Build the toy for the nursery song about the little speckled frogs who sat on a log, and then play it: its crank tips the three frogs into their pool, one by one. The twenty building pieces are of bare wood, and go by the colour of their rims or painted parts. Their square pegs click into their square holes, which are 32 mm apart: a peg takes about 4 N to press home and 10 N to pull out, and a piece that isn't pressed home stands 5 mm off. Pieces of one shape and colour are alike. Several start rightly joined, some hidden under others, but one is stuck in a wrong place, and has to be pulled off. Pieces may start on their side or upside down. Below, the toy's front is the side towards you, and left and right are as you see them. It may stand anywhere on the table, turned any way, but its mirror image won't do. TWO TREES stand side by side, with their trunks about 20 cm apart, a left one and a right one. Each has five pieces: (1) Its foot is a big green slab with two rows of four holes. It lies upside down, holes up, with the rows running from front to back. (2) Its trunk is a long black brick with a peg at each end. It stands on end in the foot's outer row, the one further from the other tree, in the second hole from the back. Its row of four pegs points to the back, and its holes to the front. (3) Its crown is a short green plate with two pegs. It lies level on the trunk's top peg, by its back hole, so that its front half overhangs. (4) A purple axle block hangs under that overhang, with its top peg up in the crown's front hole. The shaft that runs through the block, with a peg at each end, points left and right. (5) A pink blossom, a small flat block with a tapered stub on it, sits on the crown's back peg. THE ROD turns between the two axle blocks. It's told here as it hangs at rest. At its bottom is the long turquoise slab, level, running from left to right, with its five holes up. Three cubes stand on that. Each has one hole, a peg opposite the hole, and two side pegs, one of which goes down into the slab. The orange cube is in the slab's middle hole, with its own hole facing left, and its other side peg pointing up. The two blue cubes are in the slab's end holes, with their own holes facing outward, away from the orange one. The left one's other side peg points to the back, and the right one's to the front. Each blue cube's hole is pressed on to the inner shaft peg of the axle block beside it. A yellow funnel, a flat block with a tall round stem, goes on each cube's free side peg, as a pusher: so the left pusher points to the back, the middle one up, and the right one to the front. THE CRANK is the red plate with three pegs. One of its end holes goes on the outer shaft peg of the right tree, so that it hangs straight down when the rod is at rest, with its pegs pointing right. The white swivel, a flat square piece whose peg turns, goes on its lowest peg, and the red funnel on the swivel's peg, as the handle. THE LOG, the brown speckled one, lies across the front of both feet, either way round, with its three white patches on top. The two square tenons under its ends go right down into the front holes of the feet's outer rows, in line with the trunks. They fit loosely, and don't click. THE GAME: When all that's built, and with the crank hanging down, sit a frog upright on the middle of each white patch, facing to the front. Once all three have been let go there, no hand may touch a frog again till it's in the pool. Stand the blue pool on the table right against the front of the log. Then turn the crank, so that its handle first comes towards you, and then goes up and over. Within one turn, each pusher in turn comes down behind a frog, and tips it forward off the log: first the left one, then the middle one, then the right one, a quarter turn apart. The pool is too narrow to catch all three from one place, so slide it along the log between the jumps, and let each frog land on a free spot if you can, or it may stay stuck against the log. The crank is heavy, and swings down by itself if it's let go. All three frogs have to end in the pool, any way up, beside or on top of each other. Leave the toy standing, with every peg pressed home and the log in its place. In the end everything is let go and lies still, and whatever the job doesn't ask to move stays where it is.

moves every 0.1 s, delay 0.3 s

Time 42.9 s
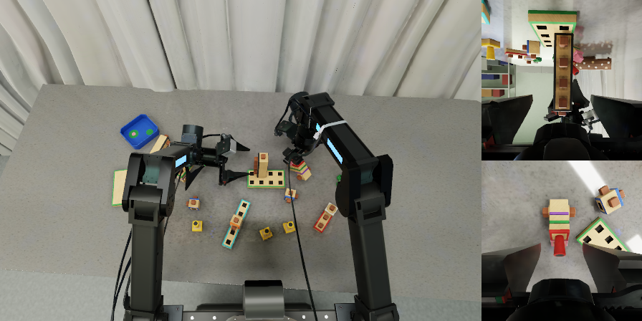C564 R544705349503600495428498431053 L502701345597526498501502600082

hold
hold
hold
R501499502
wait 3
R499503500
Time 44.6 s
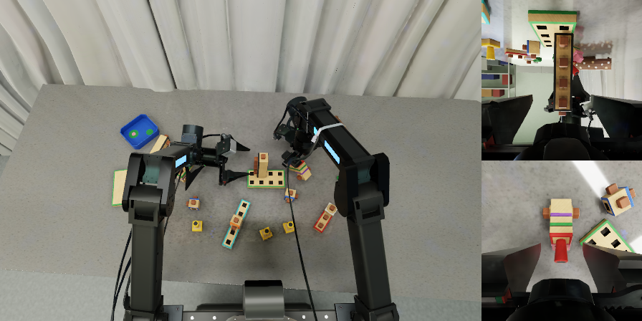C564 R544711350504600496428500430053 L502701345597526498501502600082

R501511498
R501510499
R501511499
R501510498
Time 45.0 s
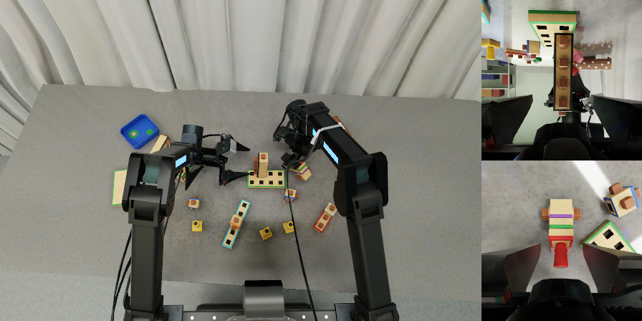C564 R544713350504600497428500430053 L502701345597526498501502600082

R501507498
R502505498
R501505498499500499460
R502504498499500499460
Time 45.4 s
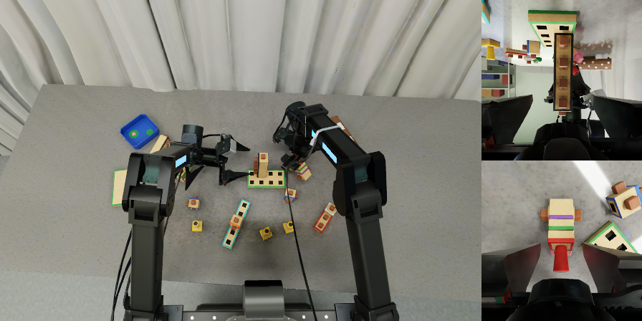C564 R543716350504600497428501430053 L502701345597526498501502600082

R501504498499500499461
R501504498499500499471
R501504498499500500471
R501504498499500500471
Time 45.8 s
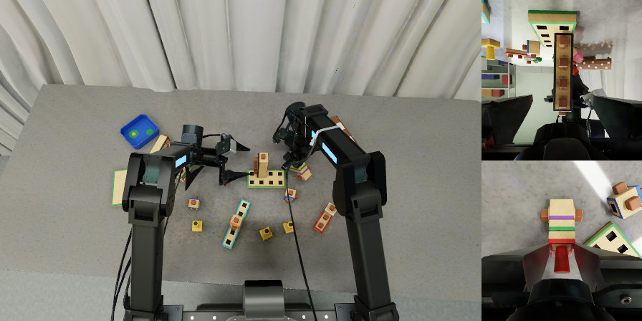C564 R544716350504600497428501430030 L502701345597526498501502600082

R501504498
R501504497
R501504497
R501504498
R501504498
R501504497
R501504498
R501504498
R501504497
R501504498
R501504498
R501504497
R501504498
R501504498
R501504497
R501504498
R501504498
R501504497
R501504498
R501504498
R501504497
R501504498
R501504498
R501504497
R501504498
R501504498499500499514
R501503498499500499510
R502505497499500500508
R502506496
R502506496498500500500
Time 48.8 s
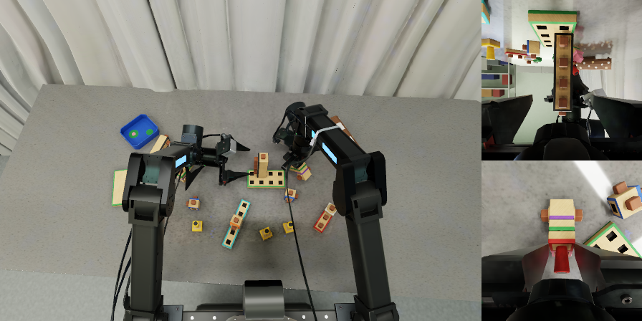C564 R544716350505600497428501430035 L502701345597526498501502600082

R501504498
R501503499
R502504498
R501504498499500500461
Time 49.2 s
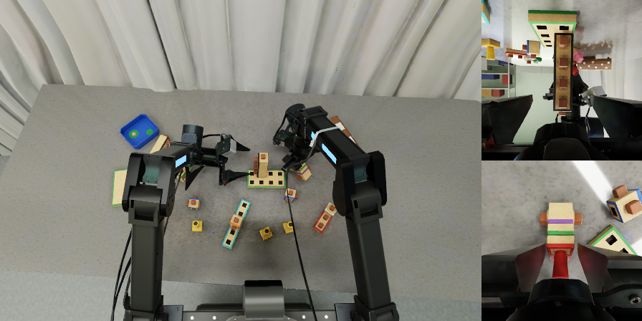C564 R544717349505600496429501430039 L502701345597526498501502600082

R501503498499500500461
R501503498499500500471
R501504498498500500471
R501504498499500500471
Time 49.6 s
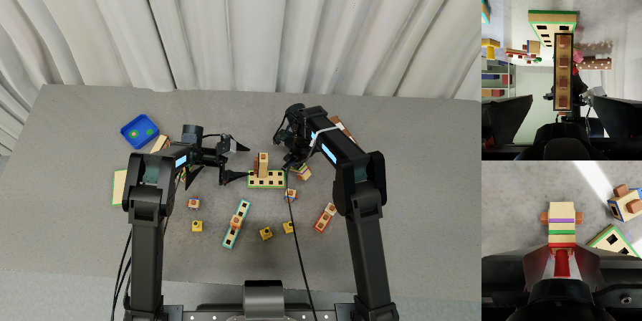C564 R544717349505600496429501430030 L502701345597526498501502600082

R501503498
R501504497
R501503497
R501503498
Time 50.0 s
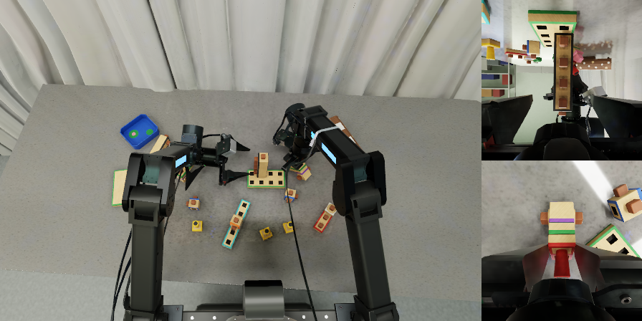C564 R544717349505600496429501430030 L502701345597526498501502600082

R501504497
R501504498
R501503498
R501503497
R501504498
R501504498
R501503498
R501503498
R501504498
R501504498
R501503498
R501503498
R501504498
R501504498
R501503498
R501503498
R501503498
R501504498
R501504498
R501503498
R501503498
R501497498
R501490498
R501481496498504505490
R500475496497508510490
R500473493497513515490
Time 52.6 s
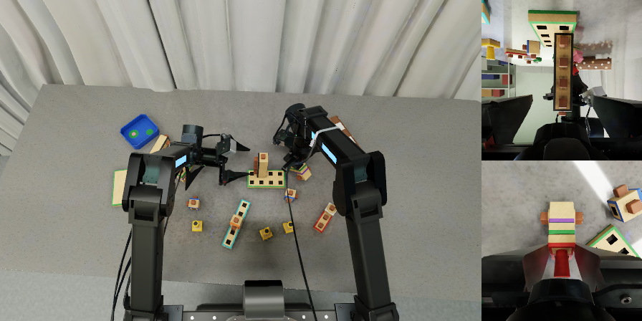C564 R544717349505600496429501430030 L502701345597526498501502600082

R500476488497515517490
R498481484496515517490
R497484484497515518490
R496486484497515518490
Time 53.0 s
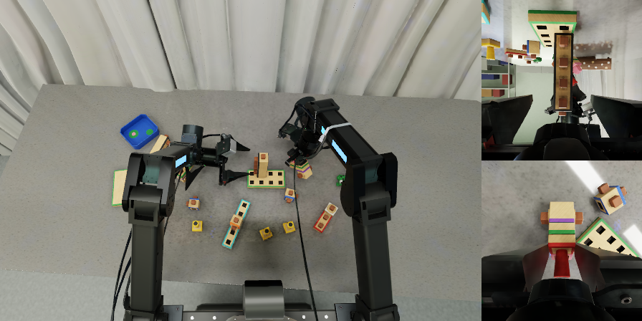C564 R545709347493600493422490438031 L502701345597526498501502600082

R495486485498515518490
R493487486498515518490
R491487487498515518490
R490486489498515518490
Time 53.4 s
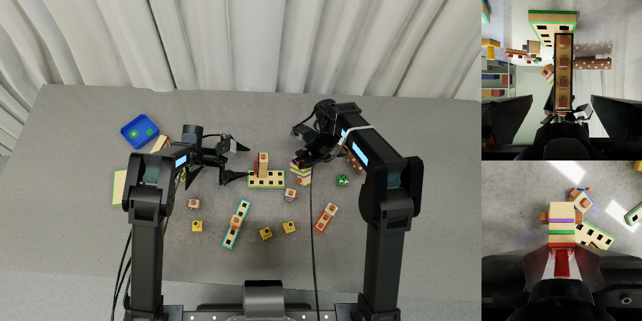C564 R545703340471595492416471454031 L502701345597526498501502600082

R489485490498515518490
R488484491499515518490
R488484492499515518490
R487484493499515519490 L498496498499499499500
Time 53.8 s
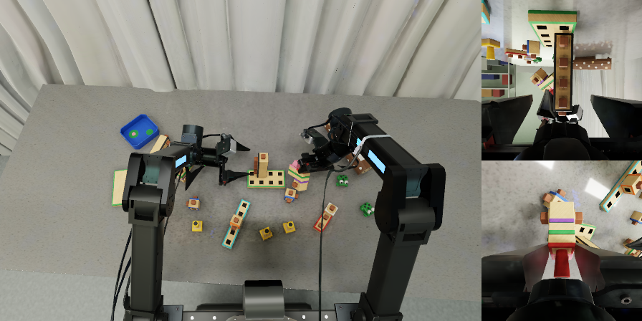C564 R542699334452587495417452472031 L502701345597526498501502600082

R486484494498514519490 L495492495498498498500
R486484495498514519490 L492484491497496495500
R486483495498515518490 L489479489495495493500
R486483496499515518490 L490479491495494492500
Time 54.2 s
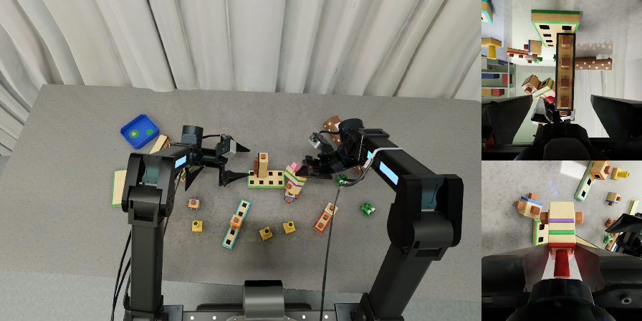C564 R538695330435576503424436489031 L502701344597526498501503600082

R485482497499515519490 L491480492495494493500
R485482499499515519490 L493483494496495494500
R484481500499514518490 L494483495496495494500
R484480502500513517490 L494484495496495494500
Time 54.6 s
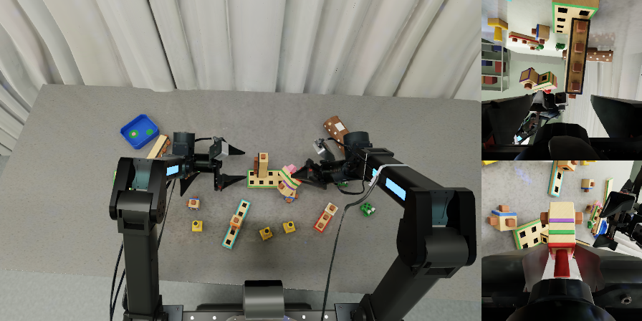C564 R534691326423562514438421505031 L498694339598518503495510599082

R484480503500512517490 L494484495496495495500
R484481506500512516490 L495483496497495495500
R484481507500511515490 L495483495496495495500
R485481510500511514490 L496481494496494494500
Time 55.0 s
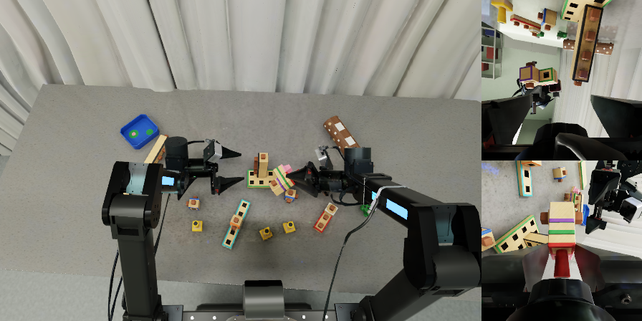C564 R528687325416547527457412518031 L496689335599511509490516598082

R487483512501511513490 L497480494496494495500
R491487511501508509490 L499484498498495496500
R494490509501506507490 L503489501499496497500
R496492508501505505490 L507493502499496498500
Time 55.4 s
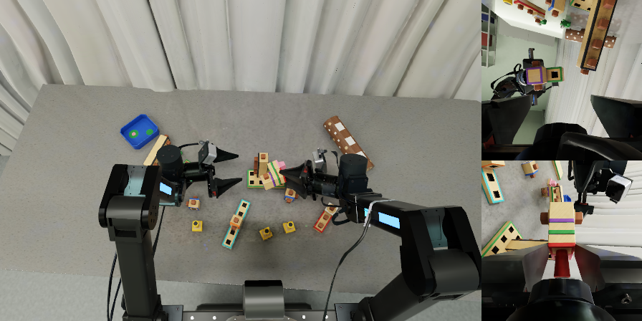C564 R522682326414533538476406525031 L495683332599505513486523596082

R496493507501504505490 L508495502498496498500
R496493506501504504490 L507496502498496498500
R496494505501503503490 L505495503499497498500
R496495505501503503490 L506497504
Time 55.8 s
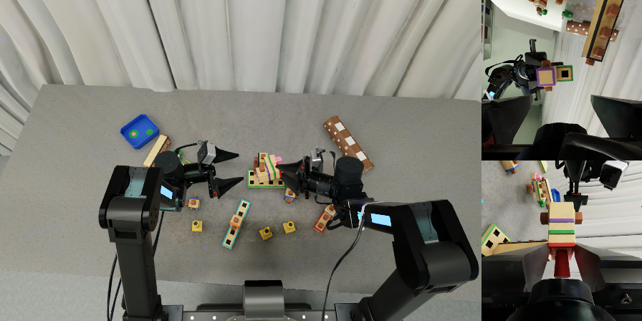C564 R520680329414526544485405528031 L496680331599502515484525596082

R497495506501504504490 L507499504
R497495506502503503490 L505500504
R499495504502502502490 L502500504
R500496502 L500500504
